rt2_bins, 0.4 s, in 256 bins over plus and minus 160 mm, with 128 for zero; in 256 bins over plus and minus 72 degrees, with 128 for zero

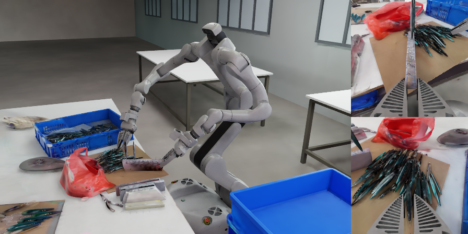R 559 -129 44, 51 39 -76, 62 -79 0, 22. L 411 173 42, 65 -29 -70, -41 -91 0, 26. Base. Camera 1011 1639 895, -40 -85 -34, -91 42 0

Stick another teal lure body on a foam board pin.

0 128 128 123 128 128 128 207 128 128 128 128 128 128 214 128 128 128
